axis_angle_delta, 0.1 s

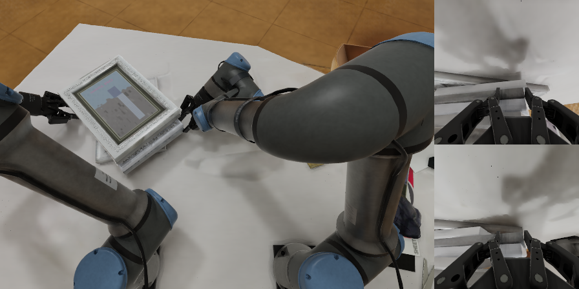R 477 136 58, -35 65 -67, -88 -48 0, 50. L 528 559 62, 31 -59 -75, 88 47 0, 51. Camera 79 -5 754, 42 1 -91, 2 -100 0

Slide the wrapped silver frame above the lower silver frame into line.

right position: 0.2 -0.1 -0.1; rotation: 0.02 -0.04 1.00 0.6; gripper: 5.0
left position: -0.3 0.0 0.0; rotation: -0.03 0.02 1.00 0.3; gripper: 5.0
